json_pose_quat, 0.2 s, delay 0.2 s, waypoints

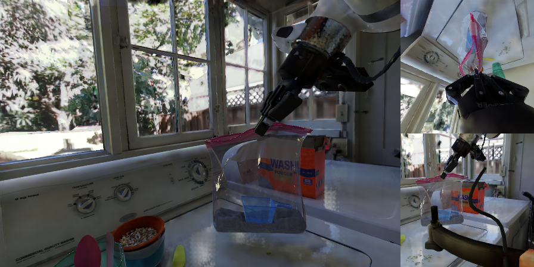R 598 71 279, 46 34 -82, -74 65 -15, 2. Camera 358 427 310, 78 -62 -8, -62 -78 -6
{"arm": {"position": [0.598, 0.071, 0.279], "rotation": [0.293, -0.413, 0.861, 0.056], "gripper": 0.002}}

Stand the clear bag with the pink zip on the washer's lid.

{"arm": {"position": [0.594, 0.074, 0.247], "rotation": [0.305, -0.425, 0.851, 0.052], "gripper": 0.000}}
